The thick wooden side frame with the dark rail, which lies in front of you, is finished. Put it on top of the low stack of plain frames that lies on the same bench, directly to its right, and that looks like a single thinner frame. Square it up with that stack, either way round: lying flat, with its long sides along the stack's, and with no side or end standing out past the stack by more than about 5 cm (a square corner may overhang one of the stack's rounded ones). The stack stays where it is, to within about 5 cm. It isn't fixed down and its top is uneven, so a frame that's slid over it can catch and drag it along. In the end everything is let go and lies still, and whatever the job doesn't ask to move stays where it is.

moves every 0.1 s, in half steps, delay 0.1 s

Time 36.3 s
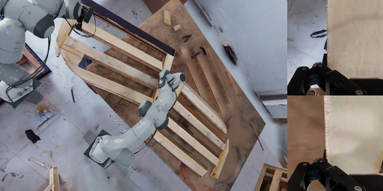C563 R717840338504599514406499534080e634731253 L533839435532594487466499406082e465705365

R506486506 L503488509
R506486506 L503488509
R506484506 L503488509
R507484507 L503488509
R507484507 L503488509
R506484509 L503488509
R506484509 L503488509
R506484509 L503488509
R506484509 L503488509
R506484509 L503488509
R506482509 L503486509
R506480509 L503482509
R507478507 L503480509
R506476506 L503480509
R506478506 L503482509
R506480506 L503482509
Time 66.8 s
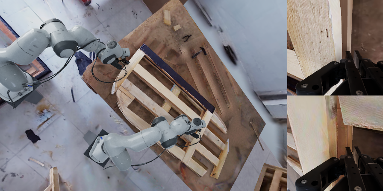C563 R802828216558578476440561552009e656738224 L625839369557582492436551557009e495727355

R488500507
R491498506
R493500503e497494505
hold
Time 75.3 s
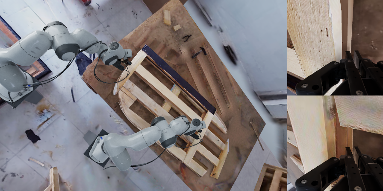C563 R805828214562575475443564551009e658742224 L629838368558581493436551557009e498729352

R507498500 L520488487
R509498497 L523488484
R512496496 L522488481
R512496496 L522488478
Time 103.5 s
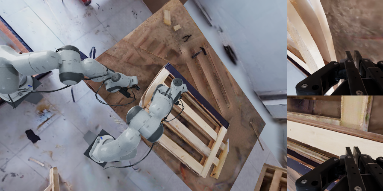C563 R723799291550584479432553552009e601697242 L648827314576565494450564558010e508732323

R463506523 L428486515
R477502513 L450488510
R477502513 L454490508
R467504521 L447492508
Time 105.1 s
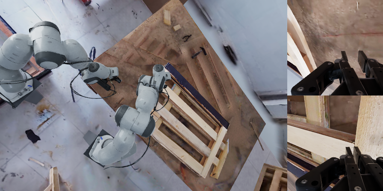C563 R692805313552583477435555552009e588698247 L603819325569572496443557559026e484701334

R445516540494502494500e479514517 L436470525501500510513
R463508526496502495500 L457478515501500506500
R478516519496504495500 L467480514501500506514
R472532520497504493500 L462476518500500507514
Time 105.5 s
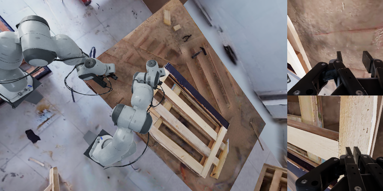C563 R683807319554580475437559551009e584701250 L593814330565576497440554559041e474694333

R455546532496502492500 L445462533502500511512
R467530524496502495500 L463474523502500508500
R485528512498504496500 L468478512500500507514
R489536512498504496500 L465478513498502506514
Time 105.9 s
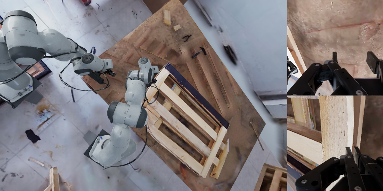C563 R676815323557577472440563550009e580705255 L585809336561579499437549560054e465689332

R485536512 L465476524501500506513
R482538517498502496500 L472478517501500506500
R494512508 L480482501
R498510503 L483486511
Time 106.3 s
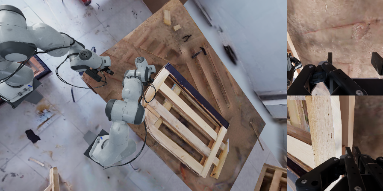C563 R674821325559575470442564550009e579710259 L579805338558581498435547559068e457686334

R500524500497500498500 L483486511501500503515
R500520500 L481482507499500504515
R502534501498502496500 L472476520501500506513
R502518504 L474480514501500506500
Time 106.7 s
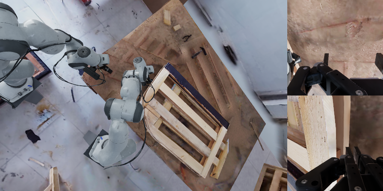C563 R673826325560574469443566549009e578713261 L573802341555583500433545560081e450684334

R504530501499502497500 L468474515501500506500
R502520504 L478476512
R501514503 L487482508
R504514501498500499500 L475480512499500504505
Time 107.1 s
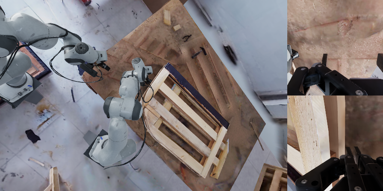C563 R673830325561573468445567549009e578717263 L568798345552585500431542560084e440683335

R509524494 L457466525502500508505
R513536492498502496500 L446452538502500508500
R508524498 L464468522
R508510498 L467474514501500506500
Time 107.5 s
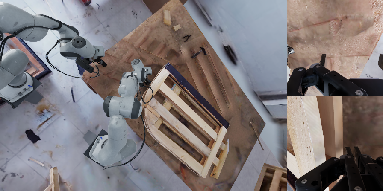C563 R675835323562572467446569548009e578719265 L559793350548588501429538559088e428684339

R511506495 L461470522504498508500
R514510490 L446452538503498509500
R509510494 L462466528
R504502498 L466472518501500506500
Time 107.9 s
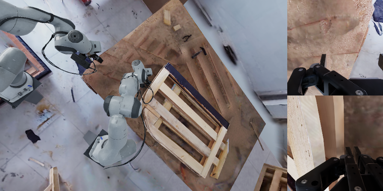C563 R677837322562572467446569549009e579721266 L550787355542591502427533559088e415687341

R504498498 L461470522504500508500
R505496496 L445454536503498509500
R504498498 L462466528
R505498496 L467474524504500505500
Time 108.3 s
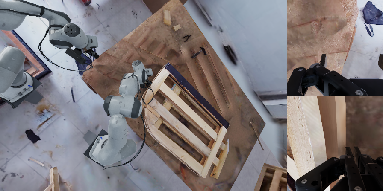C563 R678837322562571467446569549009e579721266 L541782359537593503424529559088e404690342

R508496496 L462470525504500508500
R508496496 L462464528503498507500
R510496492 L482476517
R512494489 L502496501
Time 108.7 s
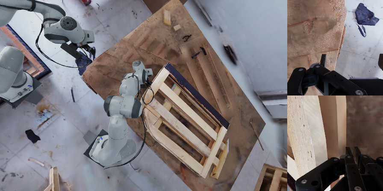C563 R678837322562572468446568549009e579720266 L534777364533594504423524559088e397693342

R516494487 L506498499
R520492484 L502492504
R522490481 L499494504
R526490479
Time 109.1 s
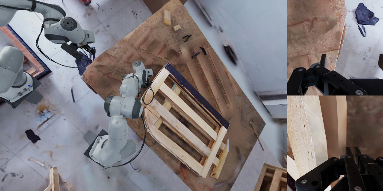C563 R678836322561573469445568549009e579720265 L534777364533594504423524559088e397693342

R528488476495502497500
R531488475495502497500
R529488474495502497500
R528488476
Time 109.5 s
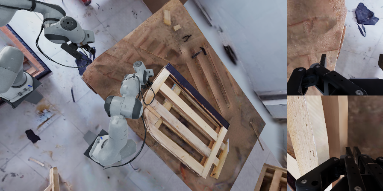C563 R679836321561572468445568549009e580719265 L534777364533594505423524559088e397693342

R528490476
R528490476
R529490474e515490496
R529488474e516490494
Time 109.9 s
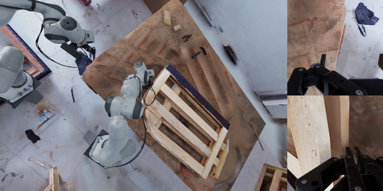C563 R681835320561572468445568549009e580718265 L534777364533594505423524559088e397693342

R529490474
R528490476
R525490476
R525490476
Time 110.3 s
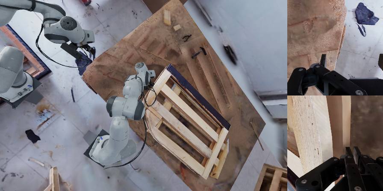C563 R683834318561572468445568549009e582717264 L534777364533594505423524559088e397693342

R528490473
R530490472
R527492474
R515500484
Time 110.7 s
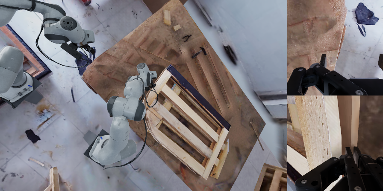C563 R685832316562572468446569549009e582716263 L534777364533594505423524559088e397694342

R518498481
R522496478
R525496476
R527494474
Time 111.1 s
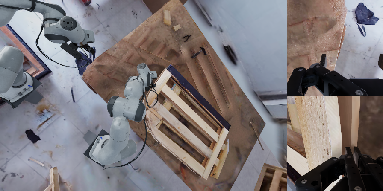C563 R686832316562572468445568549009e583716263 L534777364533594505423524559088e397694342

R527494474
R523494477
R520494480
R519494482
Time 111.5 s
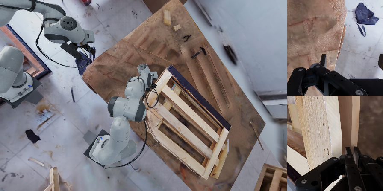C563 R687832315561572468445568549009e583715263 L534777364533594505423524559088e397694342

R519494482
R519494482
R519494482
R519494482
R519494482
R519494482
R519494482
R519494482
R519494482
R520494480
R522492478
R525490476
R528490473
R528488473
R529486474
R527484477
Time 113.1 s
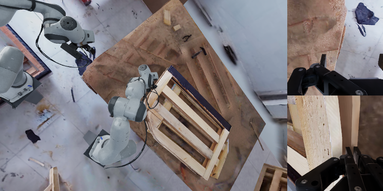C563 R688832314561572468445568549009e584715262 L534777364533594505423524559088e397694342

R527484477
R527482477
R529480478
R529480478
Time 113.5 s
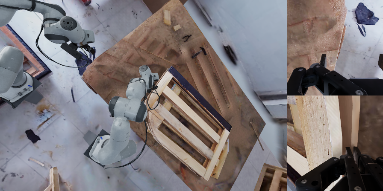C563 R689831312561572468445568549009e584715262 L534777364533594505423524559088e397694342

R529478478
R528476480
R528474480
R529474481
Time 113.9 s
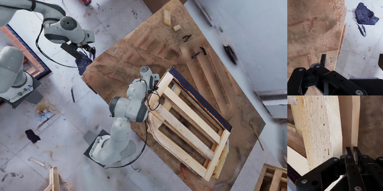C563 R690831311561573468445568549008e585714262 L534777364533594505423524559088e397694342

R529474481
R529474481
R529474481
R529472481
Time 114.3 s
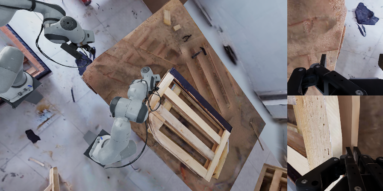C563 R692830309561573468445568549008e586713261 L534777364533594505423524559088e397694342

R531472482
R531472482
R530472484
R528470483
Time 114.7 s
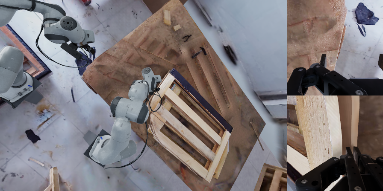C563 R694830308561573468445568549008e586713261 L534777364533594505423524559088e397694342

R528470483
R528470483
R531470482
R500500500500500500500
